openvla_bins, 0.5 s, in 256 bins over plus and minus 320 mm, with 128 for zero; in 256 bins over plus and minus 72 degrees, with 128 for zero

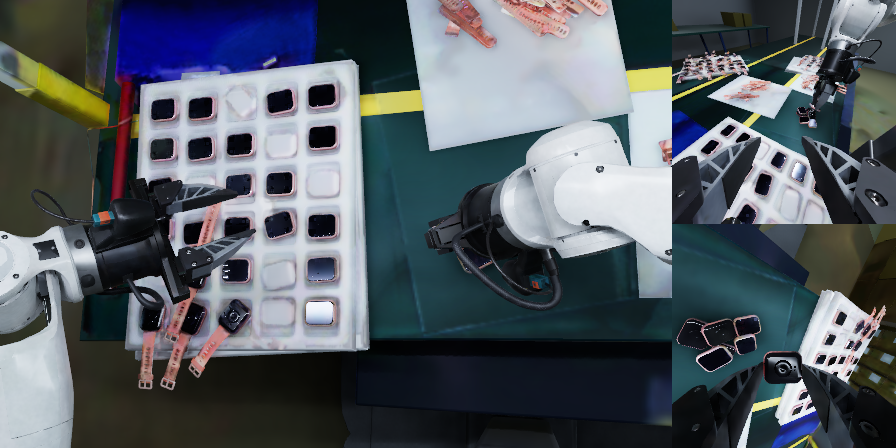R 140 5 777, -26 15 95, -92 26 -29, 43. L -116 -8 738, 88 -26 40, 42 83 -36, 49. Camera 893, -27 -19 -94

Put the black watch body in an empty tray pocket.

116 116 115 108 58 146 101 163 117 125 148 160 156 155
